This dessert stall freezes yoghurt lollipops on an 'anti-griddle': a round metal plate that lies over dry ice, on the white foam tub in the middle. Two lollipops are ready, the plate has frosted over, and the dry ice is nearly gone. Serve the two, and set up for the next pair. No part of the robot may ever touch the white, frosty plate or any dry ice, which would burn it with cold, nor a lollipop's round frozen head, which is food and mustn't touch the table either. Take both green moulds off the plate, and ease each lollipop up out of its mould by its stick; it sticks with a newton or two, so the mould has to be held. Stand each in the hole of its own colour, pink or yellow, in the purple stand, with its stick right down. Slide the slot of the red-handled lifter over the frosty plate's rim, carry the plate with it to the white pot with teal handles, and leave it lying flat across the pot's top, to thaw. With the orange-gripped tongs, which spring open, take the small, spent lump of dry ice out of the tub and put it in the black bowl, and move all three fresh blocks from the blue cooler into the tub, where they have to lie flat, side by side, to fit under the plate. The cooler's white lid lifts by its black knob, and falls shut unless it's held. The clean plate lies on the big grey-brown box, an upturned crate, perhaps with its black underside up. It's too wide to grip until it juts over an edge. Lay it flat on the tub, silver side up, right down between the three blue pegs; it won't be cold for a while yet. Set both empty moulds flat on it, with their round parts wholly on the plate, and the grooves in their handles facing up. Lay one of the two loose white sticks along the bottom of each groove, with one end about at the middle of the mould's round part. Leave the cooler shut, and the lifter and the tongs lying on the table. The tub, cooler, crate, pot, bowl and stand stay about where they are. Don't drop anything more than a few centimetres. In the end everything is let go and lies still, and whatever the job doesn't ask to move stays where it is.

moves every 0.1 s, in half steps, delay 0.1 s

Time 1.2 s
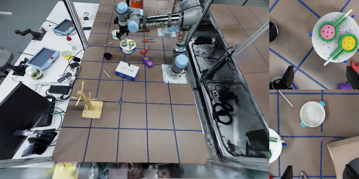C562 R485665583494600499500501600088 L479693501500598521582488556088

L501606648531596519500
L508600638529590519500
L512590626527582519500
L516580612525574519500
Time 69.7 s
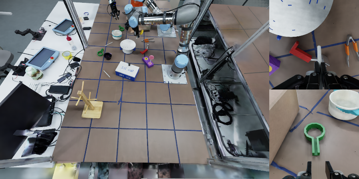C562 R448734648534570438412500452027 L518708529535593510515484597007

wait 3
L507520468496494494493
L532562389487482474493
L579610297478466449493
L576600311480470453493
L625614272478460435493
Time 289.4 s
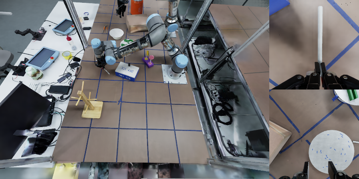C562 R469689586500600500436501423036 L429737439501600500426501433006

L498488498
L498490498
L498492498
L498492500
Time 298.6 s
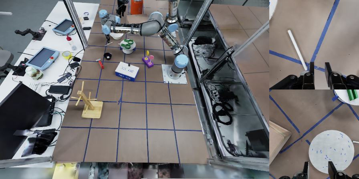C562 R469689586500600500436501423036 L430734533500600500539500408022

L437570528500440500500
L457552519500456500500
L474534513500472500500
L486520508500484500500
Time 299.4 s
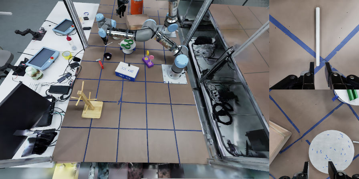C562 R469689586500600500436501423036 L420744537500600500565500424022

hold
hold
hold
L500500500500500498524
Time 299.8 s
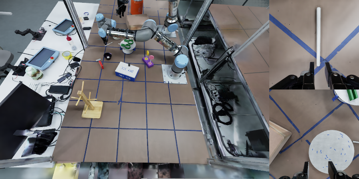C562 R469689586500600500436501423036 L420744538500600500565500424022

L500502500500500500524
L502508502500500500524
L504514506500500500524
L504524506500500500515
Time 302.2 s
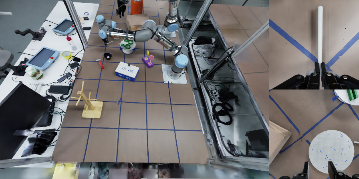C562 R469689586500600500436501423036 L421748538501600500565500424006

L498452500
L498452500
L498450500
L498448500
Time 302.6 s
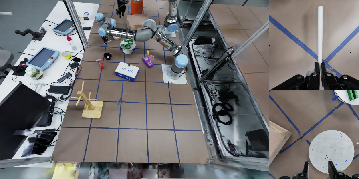C562 R469689586500600500436501423036 L421742538501600500565500424006

L498444500
L498444500
L498442500
L498442500
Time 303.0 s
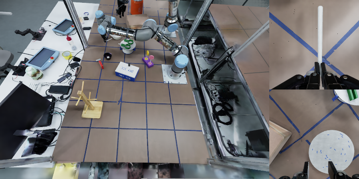C562 R469689586500600500436501423036 L421737538501600500565500424006

L498452500
L498464500
L498476500
L498484500
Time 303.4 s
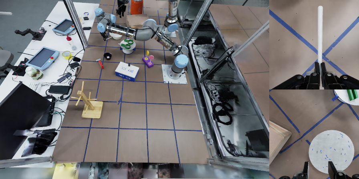C562 R469689586500600500436501423036 L421732538501600500565500424006

L498488500
L498492500
L498494500
hold
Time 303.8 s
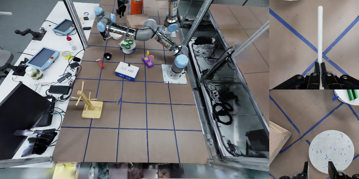C562 R469689586500600500436501423036 L421731538500600500565500424006

hold
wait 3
L504500500500504500494
L514494504500512500494
L532484509500526500494
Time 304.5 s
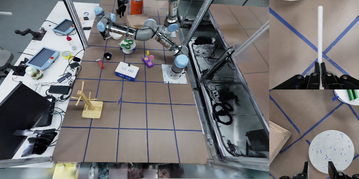C562 R469689586500600500436501423036 L420730538500600500565500424006

L552472514500542500494
L577462520500558500494
L601454521500572500494
L625450518500582500494
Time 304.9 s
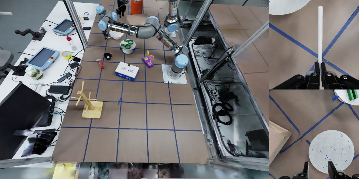C562 R469689586500600500436501423036 L426727540500600500553500415006

L647450515500590500494
L662454509500596500494
L674460502500598500494
L678466496500596500494
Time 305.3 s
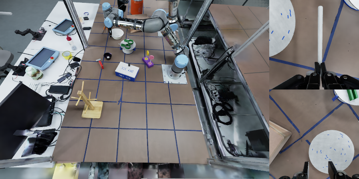C562 R469689586500600500436501423036 L442721542500600500519500402006

L674474490500588500494
L660482487500578500494
L638488488500566500494
L604494489500548500494
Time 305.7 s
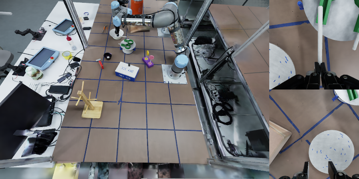C562 R469689586500600500436501423036 L462717541500600500482500402006

L568498492500532500494
L540500495500518500494
L522500497500510500494
L510500500
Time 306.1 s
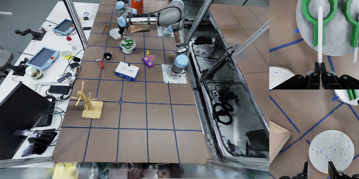C562 R469689586500600500436501423036 L472716540500600500467500406006

L506502500
hold
hold
hold
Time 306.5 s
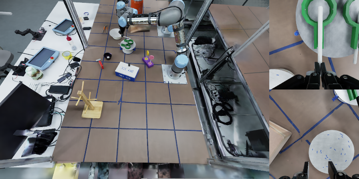C562 R469689586500600500436501423036 L473716540500600500465500406006

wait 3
L500510500
L500522500
L500534500
L500544500
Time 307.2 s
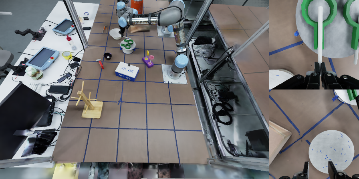C562 R469689586500600500436501423036 L473717540500600500465500406006

L500550500
L500540500
L500530500
L500524500
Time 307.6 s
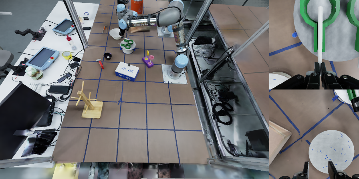C562 R469689586500600500436501423036 L473722540500600500465500406006

L500522500
L500522500
L500522500
L500522500
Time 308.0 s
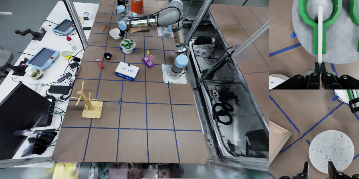C562 R469689586500600500436501423036 L473725540500600500465500406006

L500522500
L500516500
L500512498
L500506498500500500516
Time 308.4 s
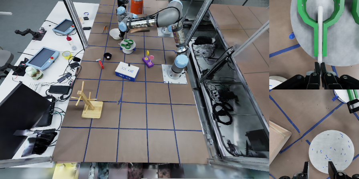C562 R469689586500600500436501423036 L473727540500600500465500406006

L500502498500500500516
L500500500500500500516
L500500500500500500516
L500490500500500498511
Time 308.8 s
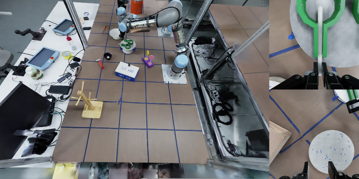C562 R469689586500600500436501423036 L473728540500600500465500406016

L500482500
L500474500
L500466500
L500462500
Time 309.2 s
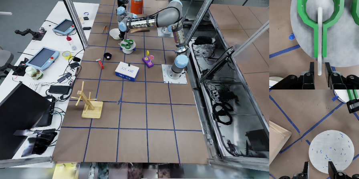C562 R469689586500600500436501423036 L473727540500600500465500406022

L498458500
L498456500500500502540
L498452500500500502540
L498448500500500502540
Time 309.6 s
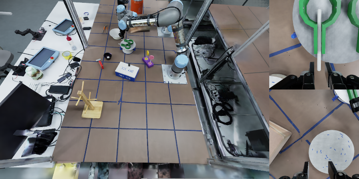C562 R469689586500600500436501423036 L473723539501600500465500406022

L500446500500500502540
L500444500500500500540
L500444502500500500540
L500446502500500500526
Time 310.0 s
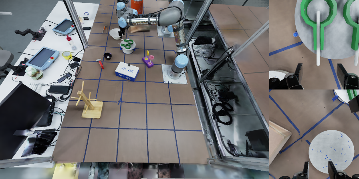C562 R469689586500600500436501423036 L473717539500600500465500406062

L500448502500500500526
L500450502500500500520
L500452502500500500508
L500454500
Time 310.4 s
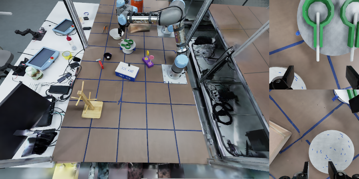C562 R469689586500600500436501423036 L473712539501600500465500406087

L500464500
L500474500
L500482500
L500488500
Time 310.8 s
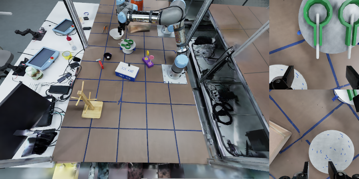C562 R469689586500600500436501423036 L473708539501600500465500406088

L500492500
L500496502
hold
hold
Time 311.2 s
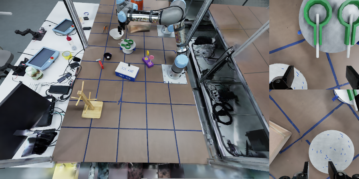C562 R469689586500600500436501423036 L473706539500600500465500406088

hold
hold
hold
hold
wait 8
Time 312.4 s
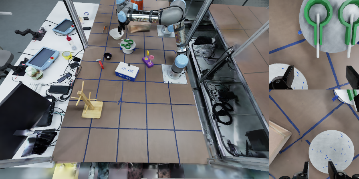C562 R469689586500600500436501423036 L473706540500600500465500406088

done
